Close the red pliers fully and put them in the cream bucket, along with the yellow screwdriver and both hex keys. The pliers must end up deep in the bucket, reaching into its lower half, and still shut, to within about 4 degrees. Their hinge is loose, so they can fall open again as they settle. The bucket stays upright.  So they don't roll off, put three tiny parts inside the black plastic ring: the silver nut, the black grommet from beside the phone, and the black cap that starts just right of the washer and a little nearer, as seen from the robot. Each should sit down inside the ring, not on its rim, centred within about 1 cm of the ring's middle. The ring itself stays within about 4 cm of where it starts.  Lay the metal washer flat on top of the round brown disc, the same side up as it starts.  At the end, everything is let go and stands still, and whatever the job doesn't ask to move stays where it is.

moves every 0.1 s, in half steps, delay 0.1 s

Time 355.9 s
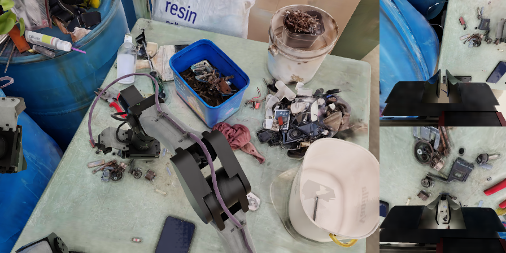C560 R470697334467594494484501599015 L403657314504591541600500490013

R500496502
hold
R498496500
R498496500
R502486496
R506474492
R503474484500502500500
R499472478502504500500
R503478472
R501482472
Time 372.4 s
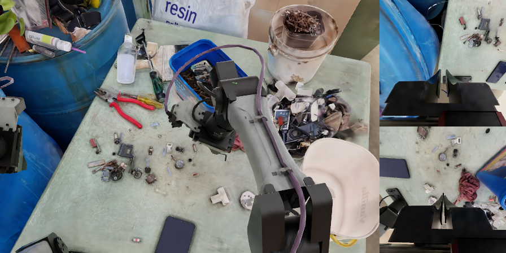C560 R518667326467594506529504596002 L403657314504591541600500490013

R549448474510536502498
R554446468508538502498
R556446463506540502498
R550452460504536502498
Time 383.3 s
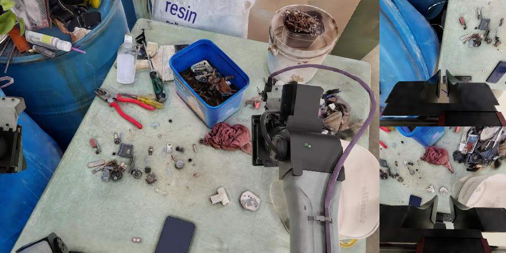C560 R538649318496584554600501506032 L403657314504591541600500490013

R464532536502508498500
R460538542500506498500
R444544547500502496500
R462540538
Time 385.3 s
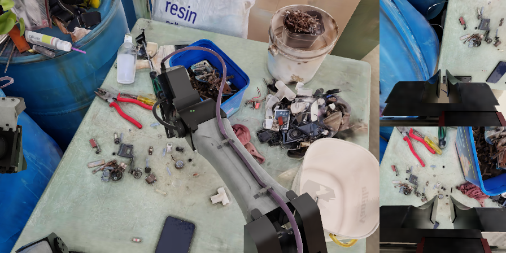C560 R490665346480579558595502531032 L403657314504591541600500490013

R454524550508500498500
R449522556510498498500
R435524563510494498500
R452526550508496498500
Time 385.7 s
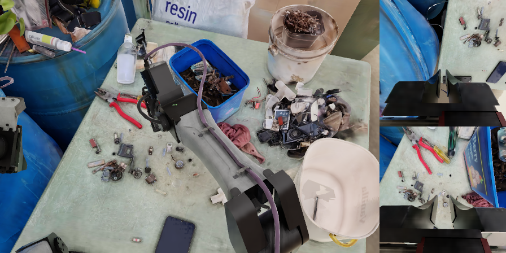C560 R480667352476577559593502536032 L403657314504591541600500490013

R452528548508494496500
R446528549508490498500
R431530557510486498500
R444530543506488498500
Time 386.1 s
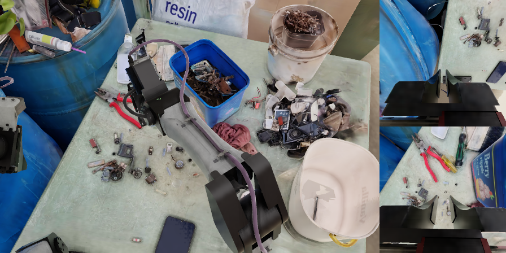C560 R471670358472575560591501541032 L403657314504591541600500490013

R444532541506490498500
R438532545506490500500
R425536553506488502500
R440536539504488502500
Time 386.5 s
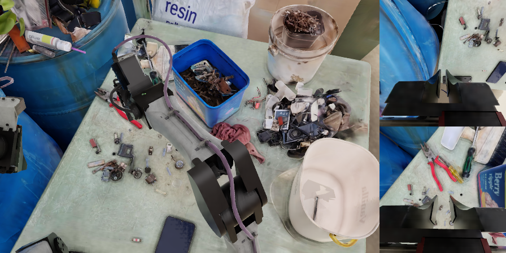C560 R461672364468573560589501547032 L403657314504591541600500490013

R444544537502488500500
R444548541502488498500
R432554549502488498500
R455552530500490496500
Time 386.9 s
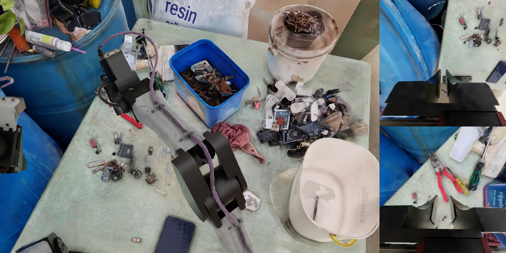C560 R451675371462570560585501552032 L403657314504591541600500490013

R463558524498490496500
R471556525500492498500
R470552533502494498500
R477560527500494498500
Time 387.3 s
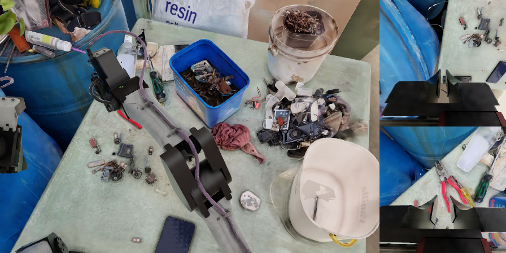C560 R444679374459570559583501556032 L403657314504591541600500490013

R479556525500494498500
R483550521
R485544519502496498500
R487542517
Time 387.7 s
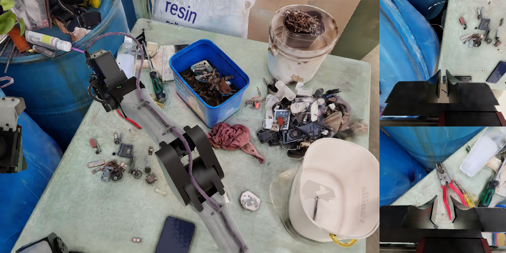C560 R442683377458570558582501558032 L403657314504591541600500490013

R487542517502496498500
R489540516
R499538512500500498500
R507536512498506498500
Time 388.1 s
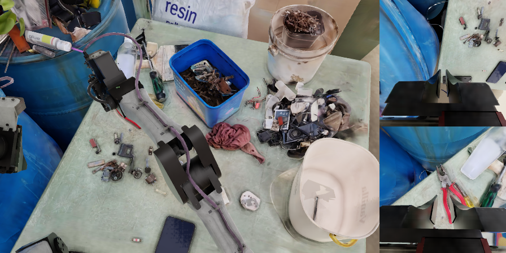C560 R441685378457569558581501559032 L403657314504591541600500490013

R509534514498506498500
R509534512498506498500
R509534512498506498500
R511534513498506498500
R509534512498506498500
R509534512498506498500
R509536512498506498500
R509534512498506498500
R509534512498506498500
R511534513498506498500
R511534513498506498500
R511534513498506498500
R509534512498506498500
R509536512498506498500
R508534510498506498500
R508528510
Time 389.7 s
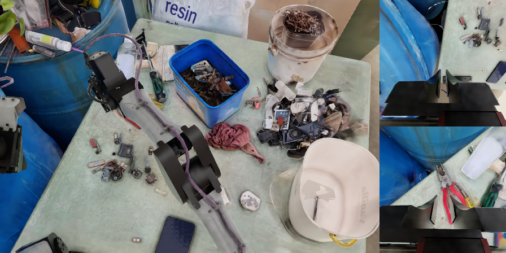C560 R441686378457570558581501559032 L403657314504591541600500490013

R508526510
R508526510
R508526510
R508526508
R506526508
R506526508
R508526508
R508526508
R508526508
R508526508
R508542508
R510570502498506498500
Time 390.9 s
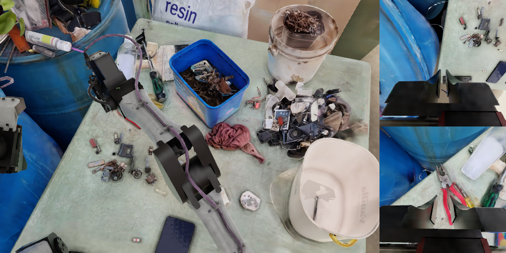C560 R440686379457569558581501559032 L403657314504591541600500490013

R510580496498506498500
R512568495498504496500
R508538502
R506512508
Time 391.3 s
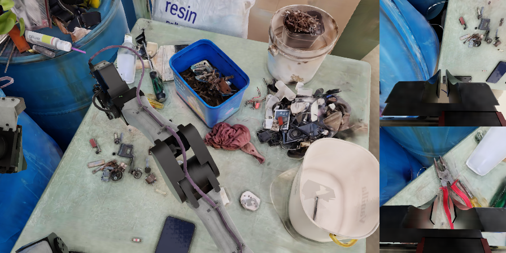C560 R441695377458571557581501558032 L403657314504591541600500490013

R506506506
R508510502
R510512500
R512512501
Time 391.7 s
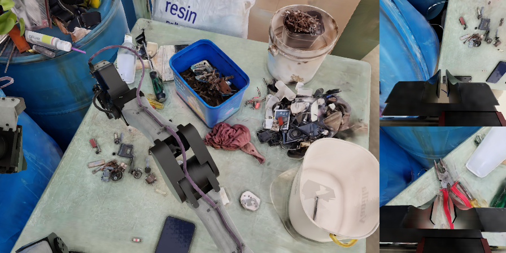C560 R440695378457569558581501558032 L403657314504591541600500490013

R512514501498504496500
R510514498
R510514498
R510514498
R512514501498504496500
R512514499498504496500
R510514498
R508514498
R508514498
R508514498
R510514498
R508514498
R508514496
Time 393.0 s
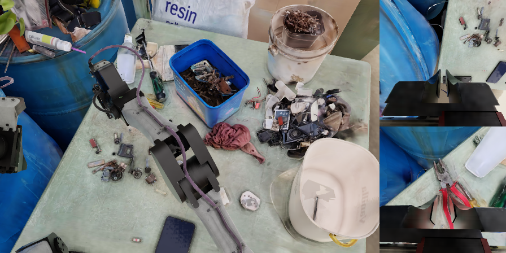C560 R441695379458569559582501558032 L403657314504591541600500490013

R506512496
R506514496
R506514496
R508514496
R508514496
R506514496
R506514496
R506514496
R506514496
R506514496
R506516498498502498468
R506518498498502498468
R502514498498500500485
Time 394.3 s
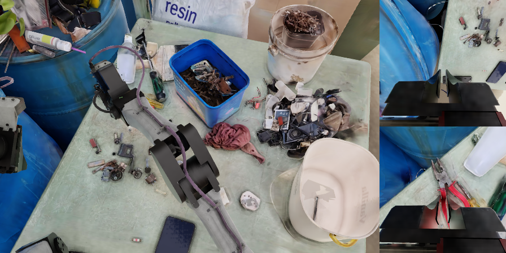C560 R441695379459569559582500557014 L403657314504591541600500490013

R500514496498500500487
R500514496498500500487
R500514496498500500487
R502514496
R500514496
R502514496
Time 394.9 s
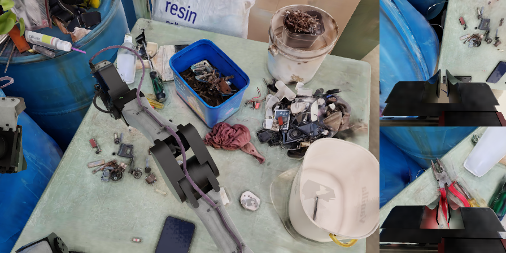C560 R441695379459569560582500557014 L403657314504591541600500490013

R502514496
R502514496
R502514494
R502514494
R502514494
R502514496
R502508498496492498490
R504500502498484500490
R504498504498478500490
R506498506498472498490
R506496506498470500490
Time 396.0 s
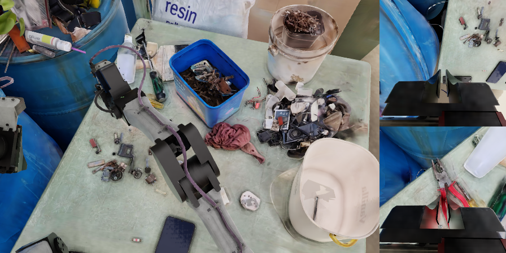C560 R442695379456569558580500561014 L403657314504591541600500490013

R506496506498470500490
R506494502498474498490
R506492500496480498490
R504482496498484496490
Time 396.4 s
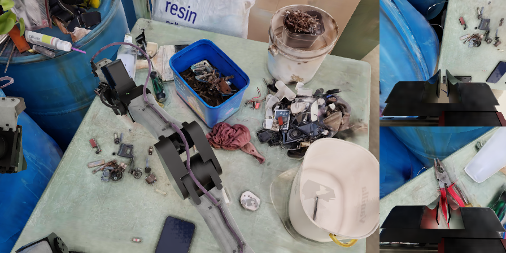C560 R442695381450568554574500568014 L403657314504591541600500490013

R502472494500488492490
R502466494500490490490
R502462492503492488490
R500464494504492492490
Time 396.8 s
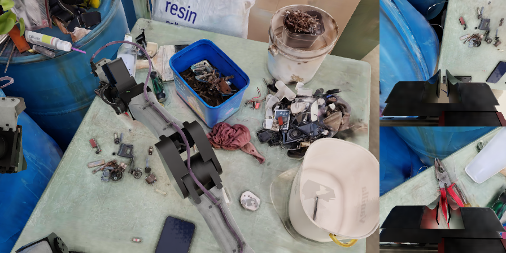C560 R443695380451570552572499569014 L403657314504591541600500490013

R502464498504494494490
R504464500504494494490
R504464500504494494490
R504464500504496494490
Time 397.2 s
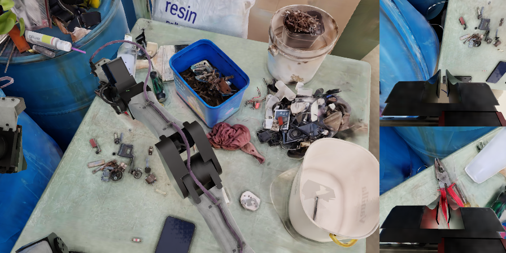C560 R443695380451570552572499570014 L403657314504591541600500490013

R504464500504496496490
R504464500504496496490
R504464500504496496490
R504466500504496496490
R504464500504496496490
R502466500502496496490
R502466500502496496490
R502466500504496496490
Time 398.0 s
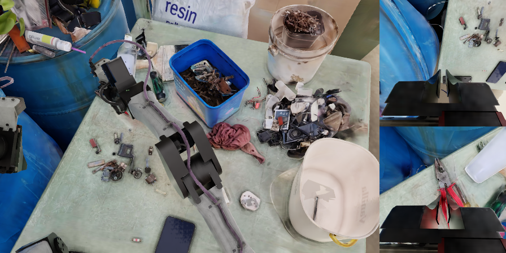C560 R443694380451571551571499570014 L403657314504591541600500490013

R500468502506496498490
R500468504506496498490
R500468504506496498490
R500468504506498498490
R500468504
R500468504
R500468504
R500468504
R500468504
R496466498506504498490
R492466494504512498490
R491466488504518500490
